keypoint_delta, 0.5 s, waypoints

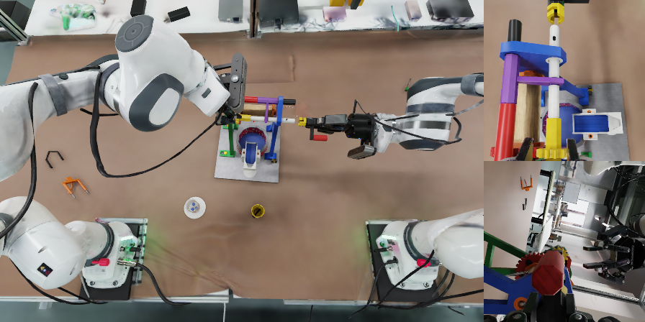R 191 649 346, -100 0 9, -2 -97 -22, 25. L -29 588 354, 42 90 15, -8 20 -98, 30. Camera 930, -3 94 33, 100 3 0

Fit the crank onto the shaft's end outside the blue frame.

R493500502499475494500525506 L500500500501499505500501496
